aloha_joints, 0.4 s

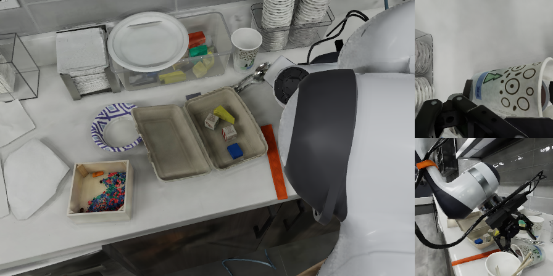R joints -17 11 -23 -133 -104 171 1, 466 -362 76, 33 -56 -76, -77 30 -56, 88. Camera 86 132 802, 45 -22 -86, -45 -89 0
[-0.304, 0.195, -0.410, -2.320, -1.816, 2.988, 0.012, 1.00]

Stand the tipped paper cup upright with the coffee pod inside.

[-0.300, 0.235, -0.403, -2.262, -1.561, 2.996, -0.241, 0.99]
